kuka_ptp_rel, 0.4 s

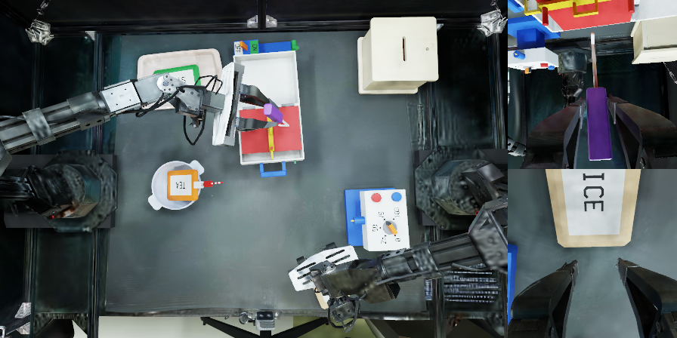R joints 26 17 20 0 52 -86, -166 -125 29, 0 -1 -100, -39 92 -1, 39. L joints 29 3 23 110 -33 88, 143 -17 219, -11 -84 -54, 99 -12 -1, 20. Camera -9 5 871, 7 2 -100, -1 -100 -2

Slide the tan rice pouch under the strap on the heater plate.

R: PTP_REL {A1 0.14, A2 0.88, A3 0.29, A4 0.06, A5 -1.21, A6 0.23}
R: GRIP(39.7)
L: GRIP(0.0)
